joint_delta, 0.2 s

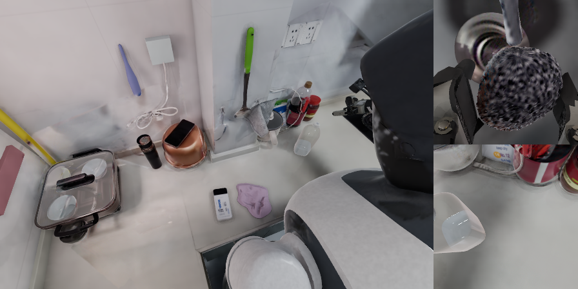R joints -78 -44 124 -105 -22 -28 79, 455 -449 488, 75 31 -58, 38 -92 -1, 121. L joints 144 -79 -146 -94 36 -16 -47, -60 634 191, 25 24 -94, 71 -70 0, 57. Camera 18 320 1071, 58 -20 -79, -34 -94 -1

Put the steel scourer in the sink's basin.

L465529525582521480528495
